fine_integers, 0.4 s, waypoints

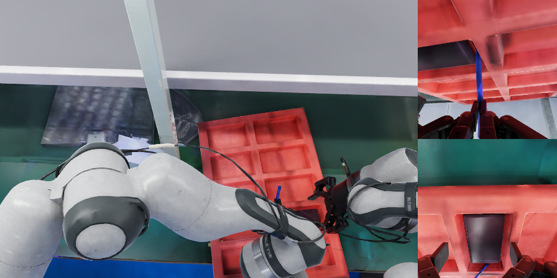R 320 -294 56, -9 45 -89, -99 -15 2, 83. L 335 -188 83, 84 -1 -54, 4 100 4, 8. Camera -27 -21 1130, 47 3 -88, 5 -100 -1
31979,-29418,5600,-21185,18338,5288,8319,33513,-18757,8268,721,21361,196,774

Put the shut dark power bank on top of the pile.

31122,-25053,4313,-21325,18291,5462,8354,33501,-18761,8222,748,21362,218,0
